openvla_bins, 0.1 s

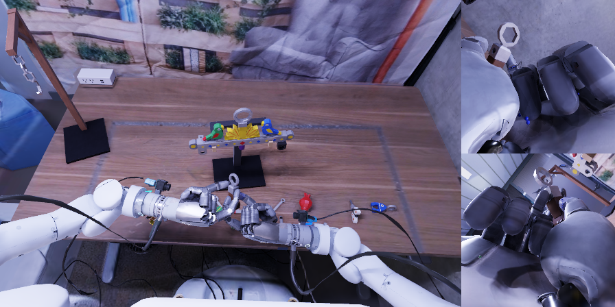R 7 109 751, -53 -83 18, 71 -31 63, 15, tips -46 -153 236, -44 -175 237, -19 -135 143, 4 -133 146, 21 -137 140. L 2 86 742, 68 -69 24, 64 40 -65, 29, tips -80 147 216, -80 185 217, -35 141 113, -14 141 110, 7 145 107. Camera 881, 0 -58 -81

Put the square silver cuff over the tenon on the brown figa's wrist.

128 128 128 128 128 128 0 128 128 128 128 128 128 128 128 128 128 128 128 128 128 128 126 130 126 127 128 128 93 128 128 128 128 128 128 128 128 128 128 128 128 128 128 128
